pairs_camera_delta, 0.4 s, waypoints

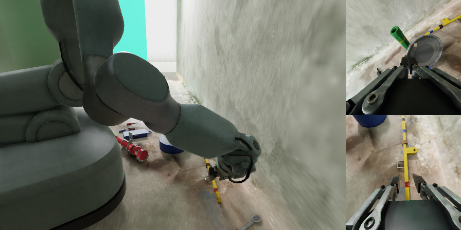R 174 260 741, -2 56 83, 100 -1 3, 34. L -46 -13 995, 76 50 41, -15 75 -64, 3. Camera 558, 0 -93 -36

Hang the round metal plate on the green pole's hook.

R: rotation rx=+0.0 ry=+0.0 rz=+0.0 grip=-1 | L: position x=-1 y=-2 z=+4 rotation rx=+0.3 ry=+0.0 rz=-0.4 grip=-3
